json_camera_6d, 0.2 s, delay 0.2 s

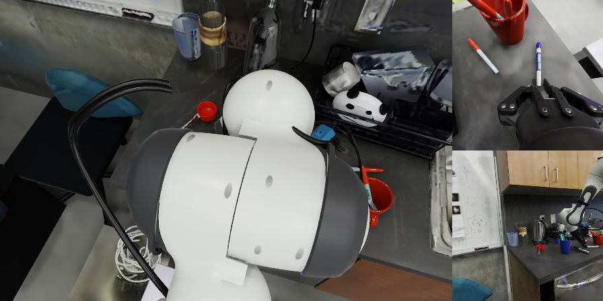R 200 93 889, 37 76 53, -74 59 -32, 27. Camera 836, -2 -50 -86
{"arm": {"position": [0.200, 0.093, 0.889], "rotation": [0.561, 0.274, -0.782, -0.739, 0.590, -0.324], "gripper": 0.027}}

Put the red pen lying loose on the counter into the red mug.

{"arm": {"position": [0.204, 0.069, 0.852], "rotation": [0.581, 0.263, -0.770, -0.722, 0.604, -0.339], "gripper": 0.026}}
